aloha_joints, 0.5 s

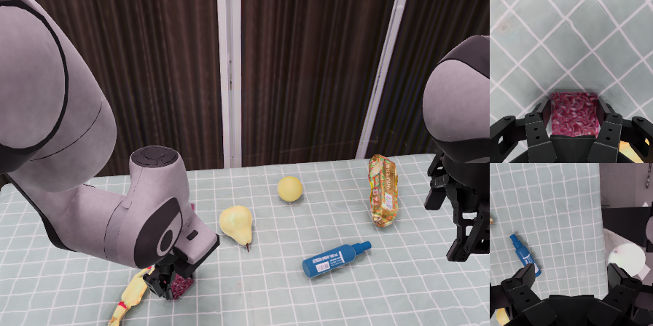R joints 0 -41 0 -155 1 113 46, 324 -248 294, -1 2 -100, -100 3 1, 85. L joints -1 14 -9 -150 8 163 63, 417 162 20, -1 0 -100, -81 58 1, 54. Camera -32 27 718, 76 0 -65, 0 -100 0
[-0.025, 0.244, -0.157, -2.620, 0.142, 2.853, 1.097, 0.63, -0.001, -0.722, -0.008, -2.700, 0.019, 1.970, 0.802, 1.00]

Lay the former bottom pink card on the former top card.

[-0.025, 0.244, -0.159, -2.617, 0.138, 2.853, 1.098, 0.88, -0.001, -0.722, -0.008, -2.700, 0.019, 1.970, 0.802, 1.00]
